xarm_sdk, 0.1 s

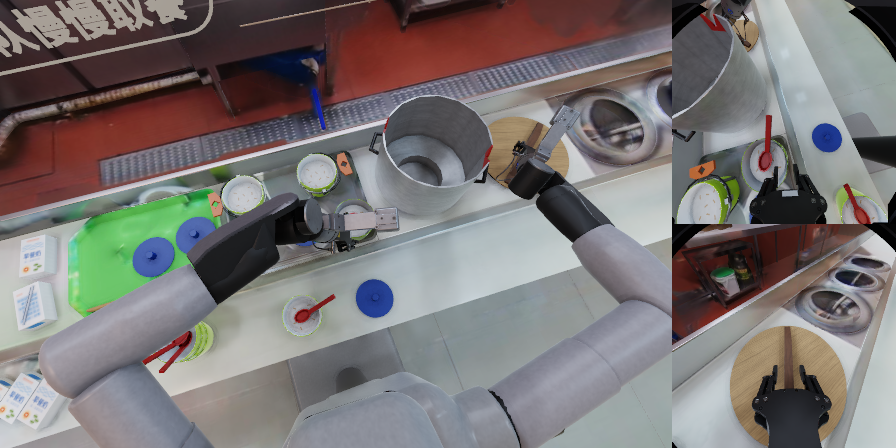R 495 -681 68, 49 -65 -59, -80 -61 0, 40. L 399 -110 109, 6 -45 -89, -95 25 -19, 28. Camera 187 4 845, 32 -11 -94, -31 -95 0
right.set_servo_cartesian([494.9, -681.5, 68.3, 180.0, -54.2, -52.8])
right.set_gripper_position(483)
left.set_servo_cartesian([399.3, -109.7, 109.4, -167.9, -24.6, -109.8])
left.set_gripper_position(339)

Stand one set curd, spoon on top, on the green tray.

right.set_servo_cartesian([495.1, -681.4, 68.3, 180.1, -54.2, -52.9])
right.set_gripper_position(488)
left.set_servo_cartesian([398.4, -112.8, 100.3, -168.0, -24.7, -109.7])
